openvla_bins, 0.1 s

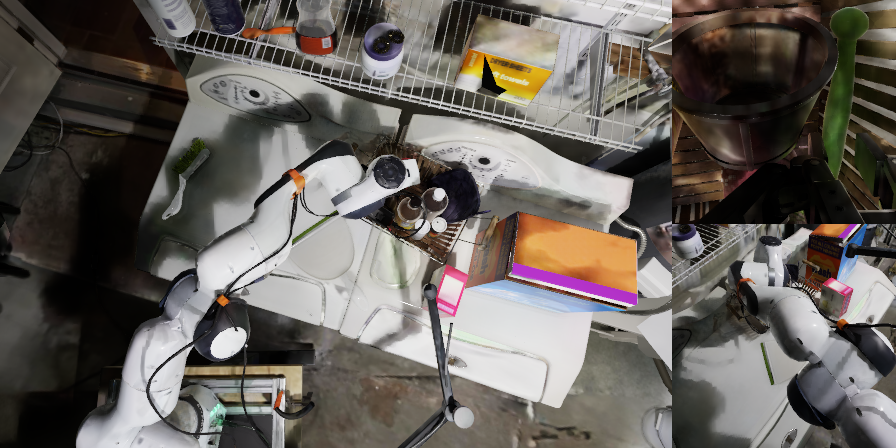R 120 -119 1187, 2 -3 100, -84 -54 0, 22. Camera 1210, 0 -22 -98

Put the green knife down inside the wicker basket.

128 128 126 128 128 128 78
